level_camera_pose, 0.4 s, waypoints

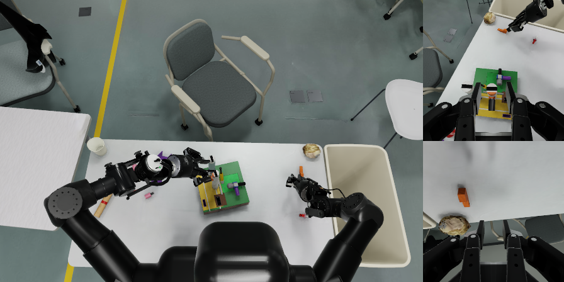R 372 1268 389, -5 76 65, -99 -10 4, 29. L -13 1001 345, 66 72 23, 33 1 -95, 37. Camera 1372, 0 91 41, 100 0 0
R593817347495576565401490504029 L497750336566572523533501405037

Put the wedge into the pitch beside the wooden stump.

R606833350506573568400500508029 L497750336565572524533501406037
